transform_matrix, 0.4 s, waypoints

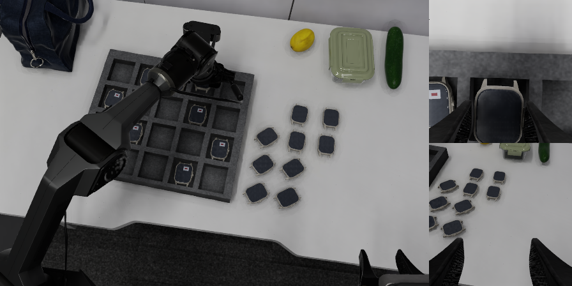R 118 -294 241, 84 8 -54, 12 -99 4, 47. L 499 48 72, 30 0 -95, -8 -100 -2, 38. Camera 16 -40 936, 35 5 -93, 13 -99 0
right matrix: 0.534 0.123 0.836 0.118 0.097 -0.992 0.084 -0.294 0.840 0.036 -0.542 0.241; gripper: 0.047
left matrix: 0.950 -0.076 0.302 0.499 -0.078 -0.997 -0.004 0.048 0.301 -0.019 -0.953 0.072; gripper: 0.038

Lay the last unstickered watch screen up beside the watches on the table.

right matrix: 0.541 0.122 0.832 0.117 0.094 -0.992 0.084 -0.294 0.836 0.032 -0.548 0.242; gripper: 0.048
left matrix: 0.949 -0.078 0.305 0.499 -0.078 -0.997 -0.013 0.046 0.305 -0.011 -0.952 0.079; gripper: 0.025
